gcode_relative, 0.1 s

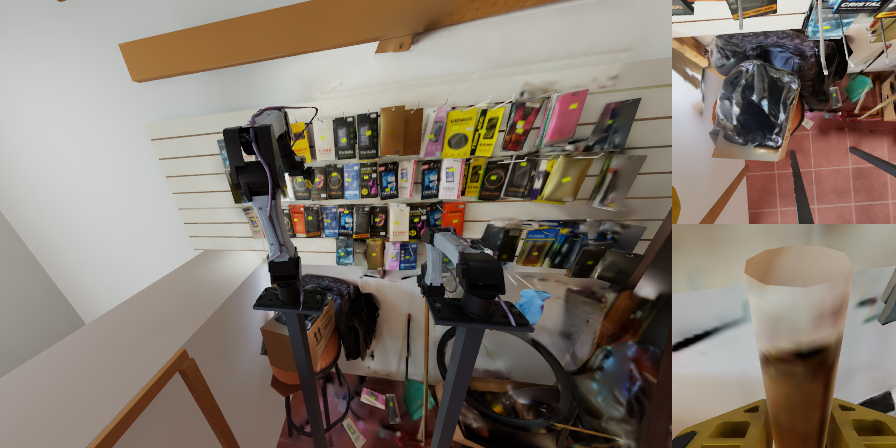R 482 -290 -8, 88 -25 -41, -24 -97 8, 22. L 279 288 555, 45 -3 -89, -3 -100 1, 94. Camera -416 12 672, 91 18 -36, 16 -98 -7

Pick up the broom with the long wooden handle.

T1 G91 G1 X-8.1 Y-0.2 Z1.4 A0.4 B1.4 C-0.1 S16.9
